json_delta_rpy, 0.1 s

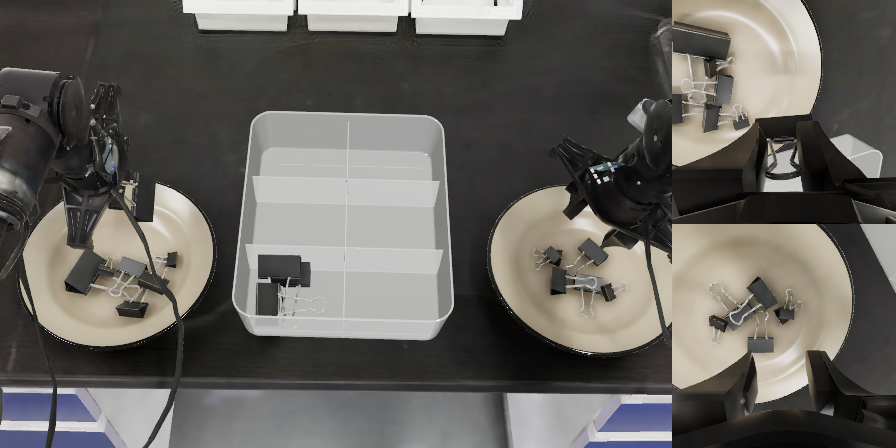R 475 -259 121, 24 6 -97, 67 71 21, 35. L 483 257 156, 32 -3 -95, 94 -8 33, 18. Camera 3 18 853, 53 1 -84, 2 -100 1

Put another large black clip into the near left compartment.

{"right": {"position": {"x": 1.1, "y": -8.5, "z": -0.8}, "rotation": {"roll": -0.4, "pitch": -0.2, "yaw": -1.2}}, "left": {"grip": 0.00}}
